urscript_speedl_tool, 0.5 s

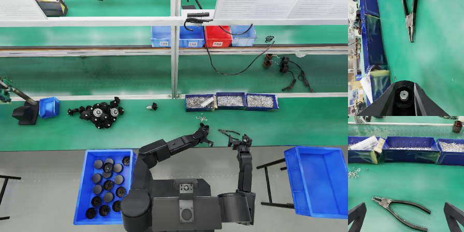R 443 1177 360, -2 35 94, 100 -2 3, 99. L 255 1238 413, 66 51 55, -24 84 -49, 24. Camera 1302, 1 92 39, 100 -1 0

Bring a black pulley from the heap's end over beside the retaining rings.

speedl(in_tool([0.000, 0.000, 0.000, 0.00, 0.00, 0.00]), a=5) # right
rq_move(2) # right
speedl(in_tool([0.007, 0.015, 0.029, 0.00, -0.01, 0.00]), a=5) # left
rq_move(255) # left
